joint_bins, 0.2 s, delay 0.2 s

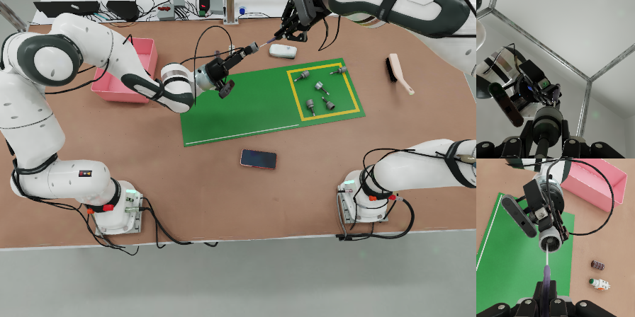R joints 17 -16 15 -126 39 130 -100, 437 -141 426, 13 58 -80, 91 26 33, 10. L joints -1 37 -42 -122 -128 92 -47, 432 -45 375, 12 -82 56, 80 -25 -54, 32. Camera -174 26 1018, 31 -2 -95, -4 -100 1

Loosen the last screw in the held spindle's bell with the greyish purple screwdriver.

128 127 118 131 128 116 122 1 128 128 128 128 128 128 128 0
